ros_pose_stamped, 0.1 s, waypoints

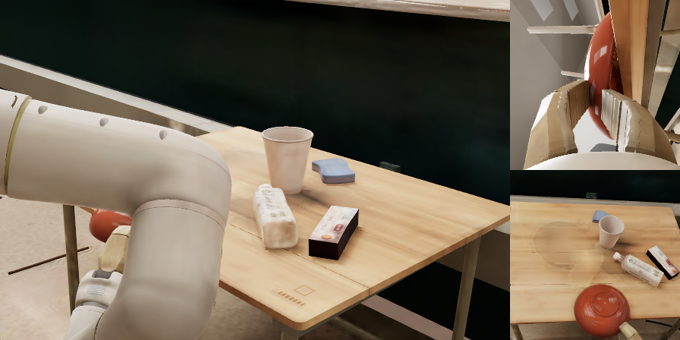R 316 -37 18, 73 54 42, 33 26 -91, 55. Camera -244 -952 513, 64 69 -34, 73 -68 0
pose: {position: {x: 0.3158, y: -0.0374, z: 0.0180}, orientation: {x: -0.480, y: 0.243, z: -0.376, w: 0.754}}
gripper: {position: 0.0546}

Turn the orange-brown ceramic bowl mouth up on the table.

pose: {position: {x: 0.3201, y: -0.0345, z: 0.0218}, orientation: {x: -0.481, y: 0.243, z: -0.377, w: 0.753}}
gripper: {position: 0.0143}
